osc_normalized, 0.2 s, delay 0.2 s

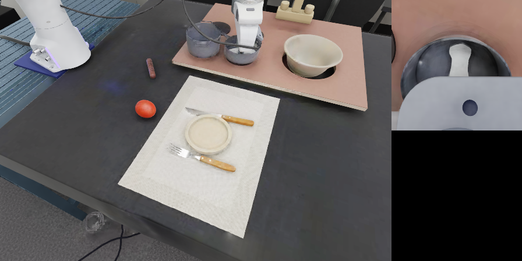R 594 195 66, 0 0 -100, 36 -93 0, 46. Camera 713 -467 499, -24 54 -81, 92 38 -1

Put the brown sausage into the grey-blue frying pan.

[0.000, 0.000, 0.003, 0.000, 0.000, 0.000, -0.16]
